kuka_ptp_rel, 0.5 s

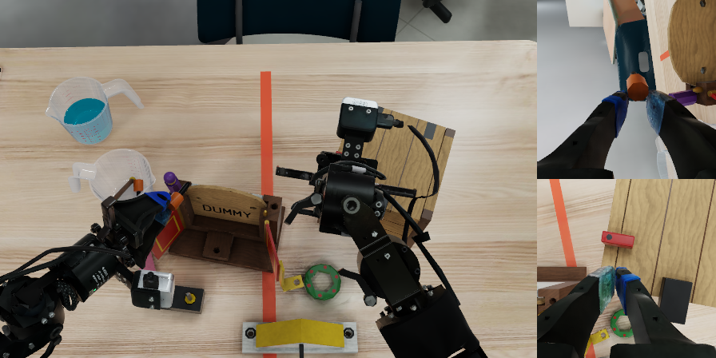R joints 15 10 -29 105 -3 -40 -84, 332 -100 184, 57 -10 -82, -18 -98 0, 0. L joints -8 -71 60 104 37 26 -1, 278 129 207, 74 -62 -25, -23 12 -97, 15. Camera 1 2 865, 43 0 -90, 0 -100 0

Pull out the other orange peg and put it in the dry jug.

L: PTP_REL {A1 -13.47, A2 3.92, A3 -2.80, A4 -22.31, A5 -6.10, A6 -11.93, A7 -28.56}
L: GRIP(9.1)
